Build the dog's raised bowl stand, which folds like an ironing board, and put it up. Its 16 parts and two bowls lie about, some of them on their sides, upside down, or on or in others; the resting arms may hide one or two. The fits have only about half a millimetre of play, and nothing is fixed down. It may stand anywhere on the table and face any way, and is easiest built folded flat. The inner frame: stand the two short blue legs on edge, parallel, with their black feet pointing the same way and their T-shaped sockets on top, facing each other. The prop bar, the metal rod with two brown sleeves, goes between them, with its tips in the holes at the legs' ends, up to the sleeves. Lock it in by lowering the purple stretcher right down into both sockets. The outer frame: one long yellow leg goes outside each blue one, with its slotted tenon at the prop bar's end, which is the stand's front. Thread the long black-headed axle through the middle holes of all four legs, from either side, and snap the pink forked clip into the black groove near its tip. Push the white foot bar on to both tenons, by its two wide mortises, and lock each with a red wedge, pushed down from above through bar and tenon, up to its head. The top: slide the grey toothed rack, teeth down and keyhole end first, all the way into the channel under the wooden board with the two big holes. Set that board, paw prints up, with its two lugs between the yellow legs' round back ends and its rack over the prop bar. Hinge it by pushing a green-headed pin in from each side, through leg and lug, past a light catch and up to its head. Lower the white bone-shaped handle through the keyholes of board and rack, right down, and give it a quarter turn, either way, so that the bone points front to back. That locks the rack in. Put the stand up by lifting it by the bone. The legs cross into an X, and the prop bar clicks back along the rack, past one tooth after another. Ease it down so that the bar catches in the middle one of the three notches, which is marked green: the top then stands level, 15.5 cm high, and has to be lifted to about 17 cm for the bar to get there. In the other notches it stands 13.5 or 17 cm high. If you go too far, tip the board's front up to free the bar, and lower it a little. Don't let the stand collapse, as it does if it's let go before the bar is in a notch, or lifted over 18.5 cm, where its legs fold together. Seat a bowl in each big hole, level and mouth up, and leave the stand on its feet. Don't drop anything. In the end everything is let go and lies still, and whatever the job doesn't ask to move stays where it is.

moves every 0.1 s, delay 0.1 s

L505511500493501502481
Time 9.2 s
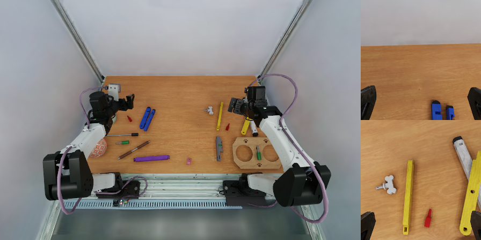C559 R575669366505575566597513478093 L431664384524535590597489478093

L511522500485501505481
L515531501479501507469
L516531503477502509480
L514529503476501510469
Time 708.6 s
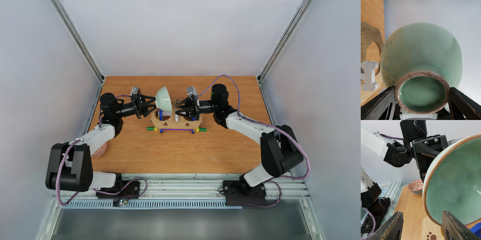C559 R494648347400507495497520598039 L475649359595500530500400499053

R486490505504501501500
R488489506505501501500
R490488507505501502500
R491488506505501502500
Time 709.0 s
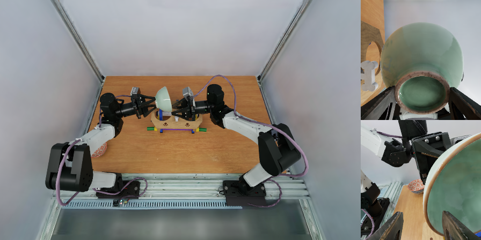C559 R490649347400508495497520598039 L475649359595500530500400499053

R489488505505501502500
R488487505505501502500
R490485506505501503500
R493485506505501503500
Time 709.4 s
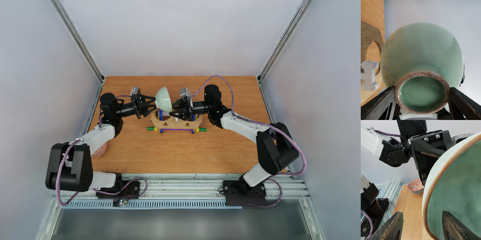C559 R487650347401509495497521598039 L475649359595500530500400500053

R496485506505501503500
R497484506506501503500
R497484505506500503500
R497484505505500503500
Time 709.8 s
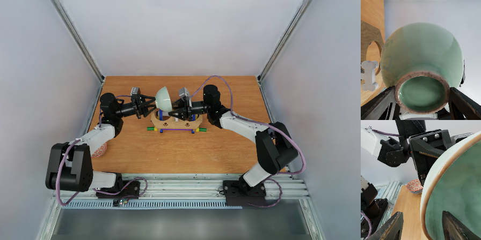C559 R487650347400509496498520598039 L475649359595500530500400500053

R498486504505500503500
R499491502503500502500
R500497501
hold
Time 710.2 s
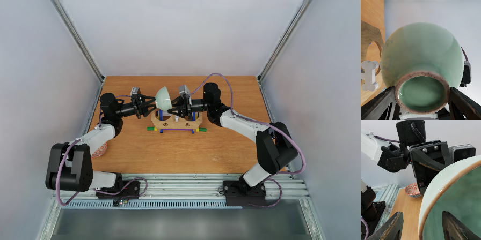C559 R486646348400507496498517599039 L475649359595500530500400500053

hold
hold
hold
R500499500500500500462
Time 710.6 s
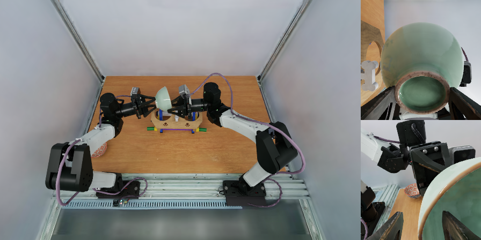C559 R486646348400507497498516599039 L475649359595500530500400500053

R500500500500500500462
R500500500500500500478
hold
hold
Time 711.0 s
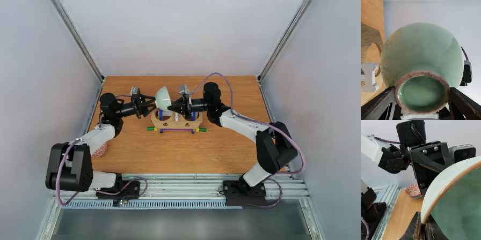C559 R486646348400507496497518598004 L475649359595500530501400498053

hold
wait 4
L501501500498501500531
L500501500498500500531
L500501500498500500529
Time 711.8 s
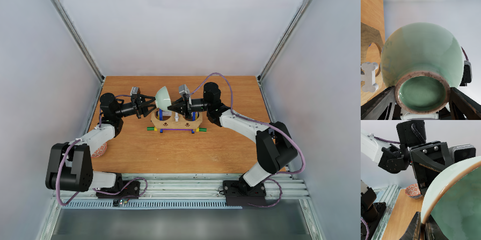C559 R486647349400507497498516599004 L475649359595500530500400500081

R500498499
R501496499
R501496499
R501496499
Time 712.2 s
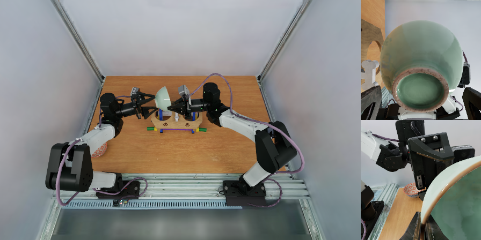C559 R486647349400507497498516599004 L475650359595501530500400502082

R501496499 L490498498
R501496499 L479498495
R501496499 L470498491
R501496499 L466498486
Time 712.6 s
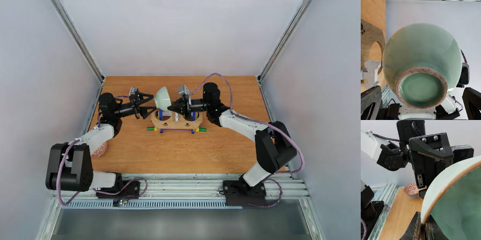C559 R486647349400507497498516599004 L470650360595501532500400502082

R501496499 L466503478501501502485
R501496499 L465507474498501503485
R501497499 L475508477498502503489
R506498500505498494497 L476514476493498505483
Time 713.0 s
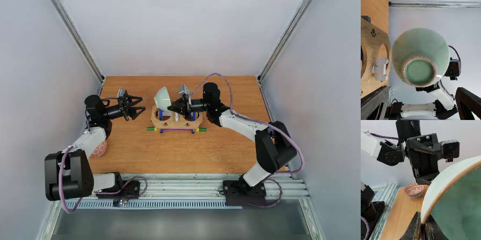C559 R486647349400507497498517598004 L459649356594502535502400501068

R512499501510496488497 L476521475488494507483
R517499500514494483497 L469525473484489509474
R521501499516493480497 L466523471483487510483
R524508495515492478497 L466528469481486511489
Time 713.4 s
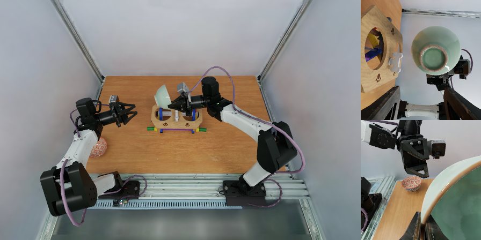C559 R488644351402519496497507600004 L449654351589513544509401511036

R524516491513491476497 L466532466479485512500
R525523491512491474497 L468532465479485512500
R525530494510492473497 L471529464481486512500
R525535495509492472497 L471525466482486512500
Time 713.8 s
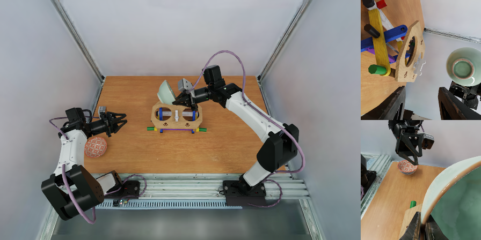C559 R493641350408538495490489599004 L437664343577533555516407533035

R525535494508492471497 L469523468483486512500
R525531494509491472497 L469522470482486512500
R525526494509491473497 L469522471482486512500
R525524493509491473497 L468521471482486513500
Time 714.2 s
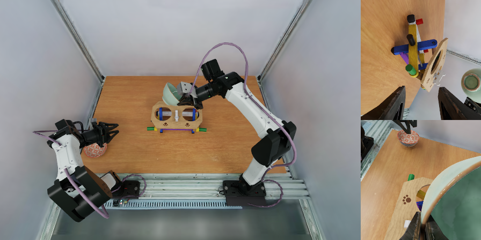C559 R498644351418557497483480597004 L427670336564549560518415550035

R525524493509491473497 L467521471483486513500
R525524493509491472497 L467522472483486512500
R523524492509490472497 L467522472482486512500
R523523492508490472497 L467523472482485512500
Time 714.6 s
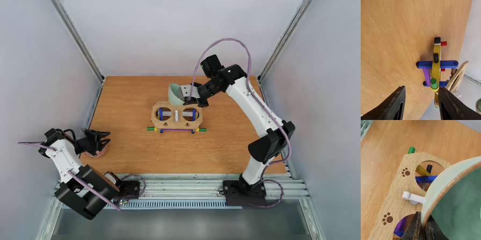C559 R505646352435575504472470591004 L414678327544567559519428567035

R524523493508491472497 L466524471482485512500
R524523495508491472497 L465524471482484511500
R525523495509491472497 L465526470481482510500
R525522496509491472497 L466528470481482510500
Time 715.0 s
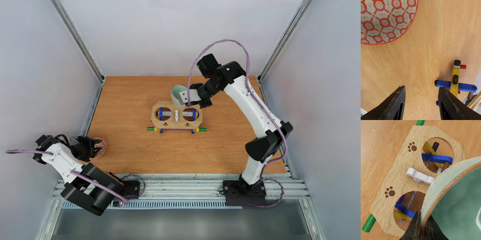C559 R510648352452587511459466585004 L403684320526581553516443580035

R525522497510492472497 L465529471481481510500
R525520498510492472497 L464529471481481511500
R524518498510493474497 L464526473483481511500
R522516497507494478497 L471521478486485509500
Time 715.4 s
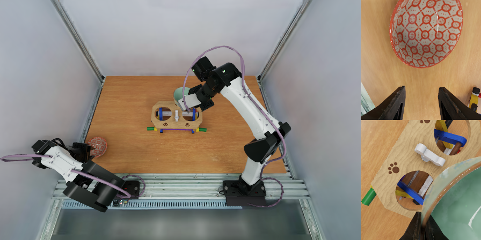C559 R515651352470593521447466578004 L394691312509591541508459591035

R522522496503496483497 L481514486491489505500
R521526495500497488497 L490509492495493502500
R519526495499498492497 L496507495497495500500
R515520497500498495497 L499507496498496498500
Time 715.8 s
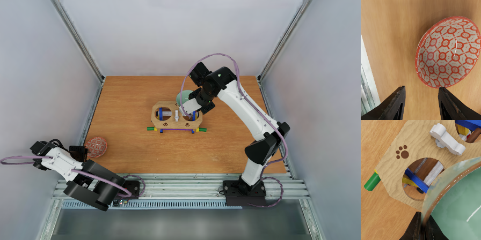C559 R518657352481596522441471576004 L389693309501594535505465593035

R511514500501498497497 L500507496498496498500
R511512501501499497497 L501507496498497498500
R512512500501499497497 L501506497499497498500
R512513499500500497497 L500503498
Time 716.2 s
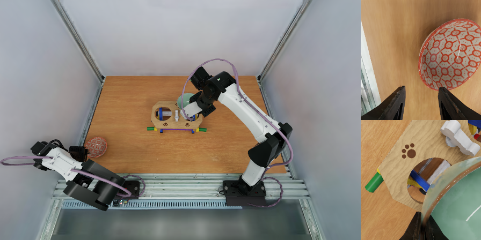C559 R520661352481596522440471575004 L389694309501594534502466594035

R512513498500499497497
R512511499500500497497
R511509499499499497497
R510507498499500497497
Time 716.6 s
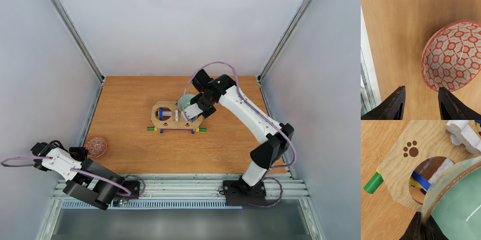C559 R520663352481595523440470574004 L389695308501594534501466594035

R510506498499499497497
R509506496498499496497
R510506496498499496497
R510507495498500496497
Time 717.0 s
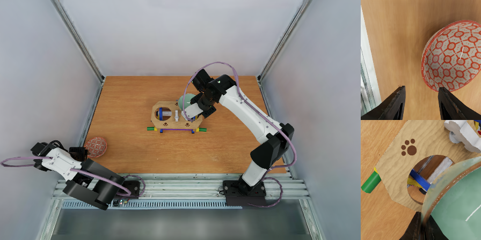C559 R520663352481595524440469574004 L389695308501594534501466594035

R510506495498500496497
R508505496498500497497
R505502497
R503501497
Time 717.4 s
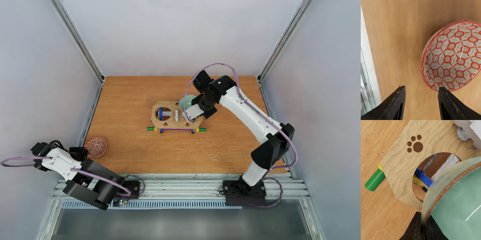C559 R522664352483596523439471574004 L389695308501594534501466594035

R502501497
R501501497
R501501498
hold
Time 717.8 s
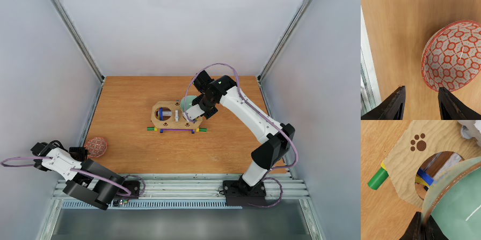C559 R523664351483596522439472574004 L389695308501594534501466594035

hold
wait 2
L499510506
L497519509
L497522511
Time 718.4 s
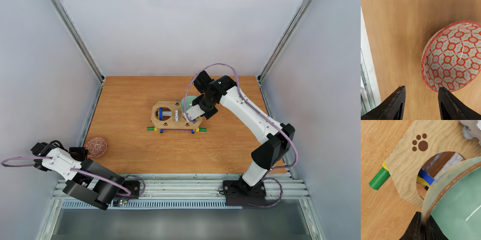C559 R523664351484596522439473574004 L389697309501594533500467594035

L496521511
L493516511
L493514510501500503500
L494511509
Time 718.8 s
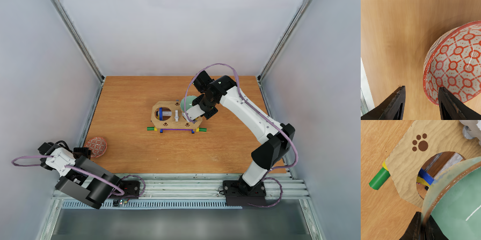C559 R523664351484596522439473574004 L389702310503594533500467594035

L495509508
L496508506
L497510505
L498510505
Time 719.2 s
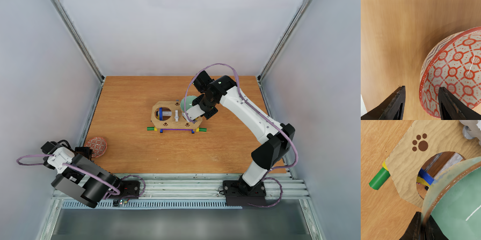C559 R523664351484596522439473574004 L388705312502594534501466594035

L497511505
L497507504
L497505502
L497502502
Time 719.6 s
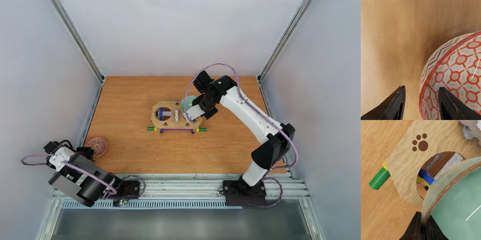C559 R523664351484596522439473574004 L388708313502594534500466594035

L498502501
hold
hold
hold
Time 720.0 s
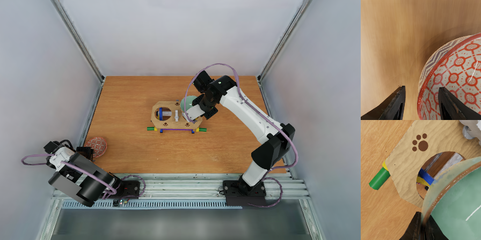C559 R523664351484596522439473574004 L388708314502594535501465594035

hold
hold
hold
hold
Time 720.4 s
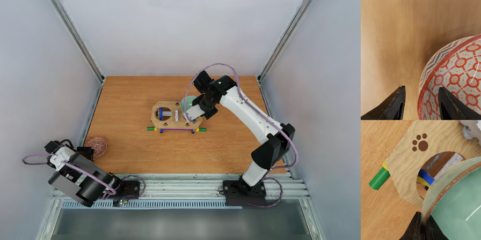C559 R523664351484596522439473574004 L388708314501594534501466594035

hold
hold
L501499500501500500466
L501499500501500500466
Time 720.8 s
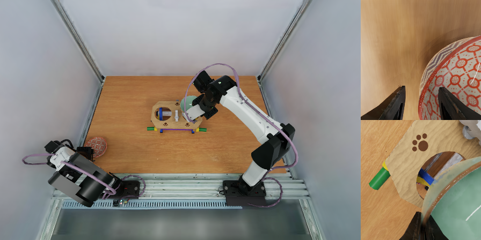C559 R523664351484596522439473574004 L387708314501594533501467594018

L500499500501500500482
hold
hold
hold
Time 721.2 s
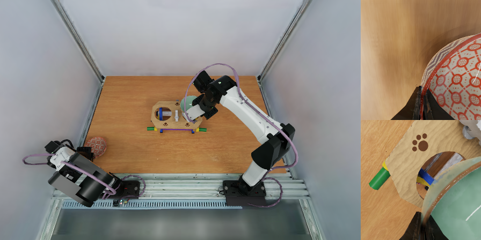C559 R523664351484596522439473574004 L388708313501594533501467594003

L501487501
L501475501
L509464506501503500498
L514455513501506501498
L516456516502507502498
L524461516501508500498
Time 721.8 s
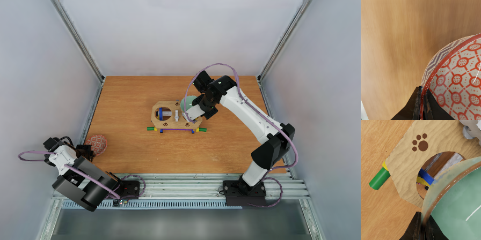C559 R523664351484596522439473574004 L391701315502594533505467594003

L529466515500509499498
L533466517500511499498
L524471514501508500498
L523470515501507501498
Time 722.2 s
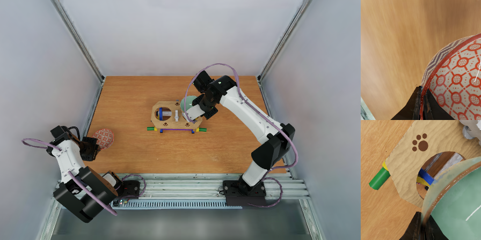C559 R523664351484596522439473574004 L401693320508594532518467593003

L524470516501507501498
L529466520502510501498
L522470517503507501498
L522470516502506501498
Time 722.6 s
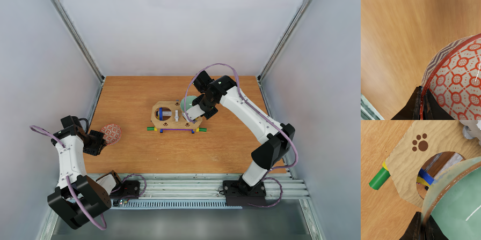C559 R523664351484596522439473574004 L411687325513594530531467589003

L524470517502507501498
L530466521502510501498
L523472519502508501498
L522474518501507501498
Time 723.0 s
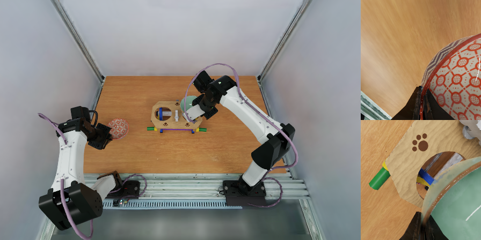C559 R523664351484596522439473574004 L419681329516594529541467585003

L523474517501507501498
L529469521502509501498
L523472519503507500498
L523472519502507500498
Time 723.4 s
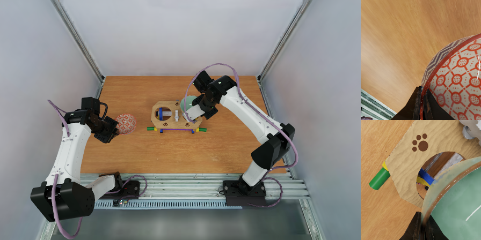C559 R523664351484596522439473574004 L428675333519595526551468580003

L525473518501508500498
L531469522502511501498
L526473518503509500498
L524473517503508500498
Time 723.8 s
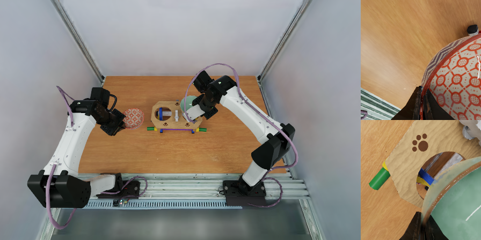C559 R523664351484596522439473574004 L438668339523595523561468572003

L525472517502509500498
L531468521502511500498
L527473518502509500498
L526475516502509500498
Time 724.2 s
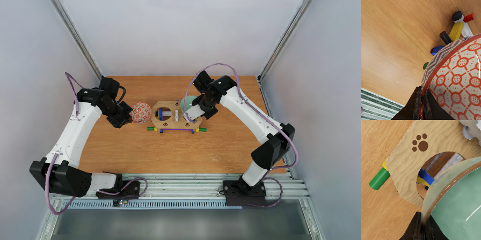C559 R523664351484596522439473574004 L446663344525595521568468566003

L527474515502510500498
L533470519502512500498
L527474516503510499498
L528483516502511500498
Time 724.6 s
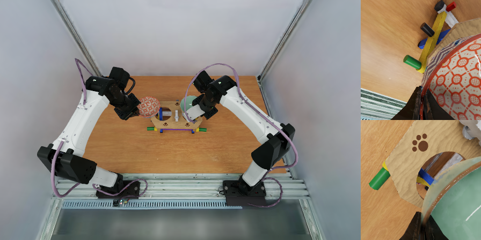C559 R523664351484596522439473574004 L455657349527595519574467558003

L530490514501512500498
L536490518502513499498
L529491516503511499498
L517500510503507499498
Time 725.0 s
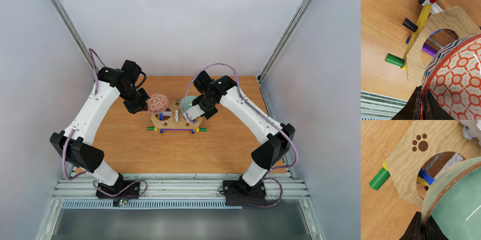C559 R523664351484596522439473574004 L465657354528595514581469550003

L508505505503504498498
L505509504503503498498
L505511505504502498498
L506505506506502497498
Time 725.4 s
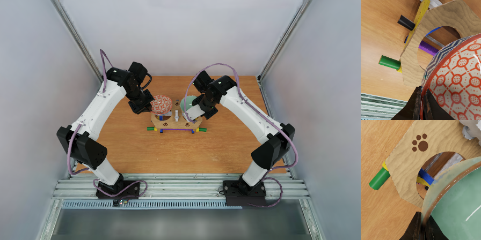C559 R523664351484596522439473574004 L466663354526596510582472549003

L506499507507502496498
L506495507508502496498
L506493506508502496498
L506493505508502496498
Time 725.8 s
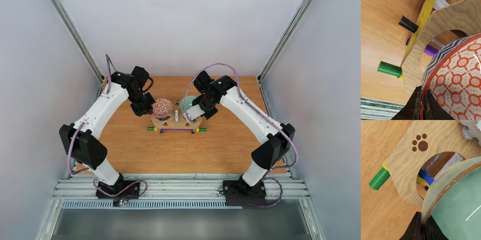C559 R523664351484596522439473574004 L466667355526596510582472549003

L506493504507502496498
L506490504507502496498
L505487503507502497498
L505485503507502497498
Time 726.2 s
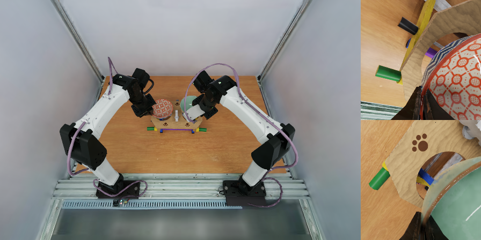C559 R523664351484596522439473574004 L467669355527596510582472549003

L505485502507502497498
L504485502506502497498
L504485502506501497498
L503486502506501497498
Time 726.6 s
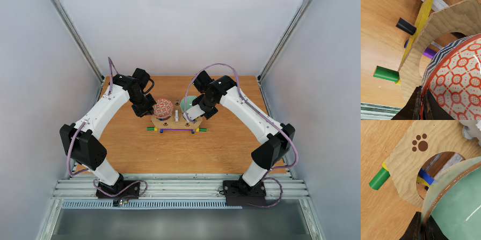C559 R523664351484596522439473574004 L467669355527596511582471548003

L503489502505501497498
L503494502503501498498
L502499502
L502502501
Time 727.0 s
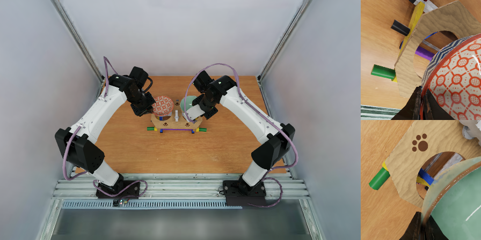C559 R523664351484596522439473574004 L467665356529594516582466546003

L501502501
L501502501
L501502501
L500502501
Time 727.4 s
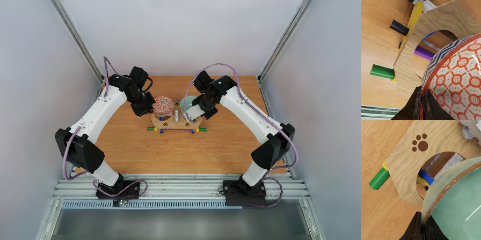C559 R523664351484596522439473574004 L468665356530594516582466546003

L500502501
L500502501
L500502501
L500502501
L500502501
L500502501
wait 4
R499505500 L500505501500500501498
R499511500 L500511502
R499511500 L500511501
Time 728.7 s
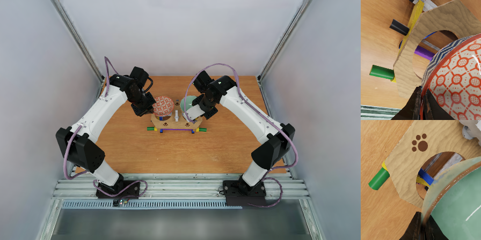C559 R523666351484596522439473574004 L468665356530594516582466546003

R499511500 L499516500499500503498
R497507501 L498517499499500503498
R497507500 L498518499499500503498
R497506500 L497516499499500503498
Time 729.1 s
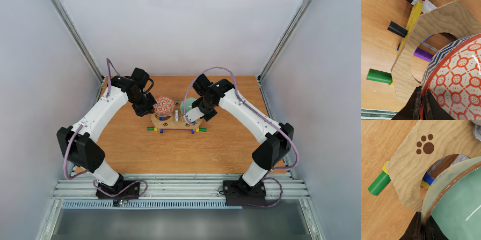C559 R523669351484596521439474575004 L469668356530594516582466545003

R497506500 L497515500499499504498
R498506500 L497514500500499504498
R498507500 L497517500500499504498
R498505500 L496517499499499504498
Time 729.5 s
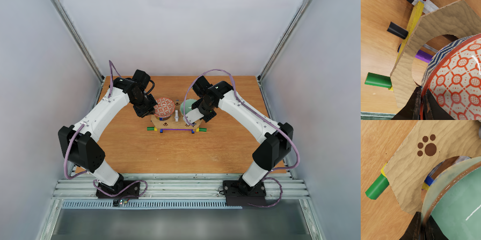C559 R523672351484596521439474575004 L469671357529594516583466545003

R498502500 L496512499499499504498
L496508499500499503498
L496507499499499503498
L496507498499499503498
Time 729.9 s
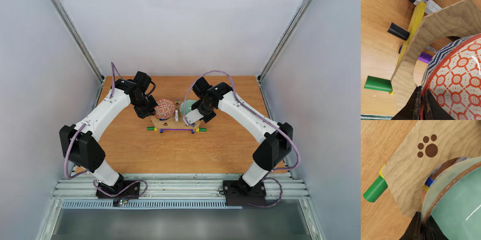C559 R523673351484596522439473575004 L469672357529594516583467545003

L496507497499499503498
L496507497499499503498
L497505498
L498501500
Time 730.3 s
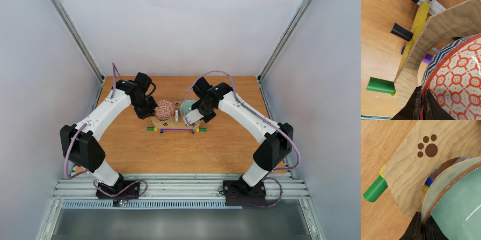C559 R523672351484596522439473575004 L468674356526595515584469545003

hold
hold
hold
hold
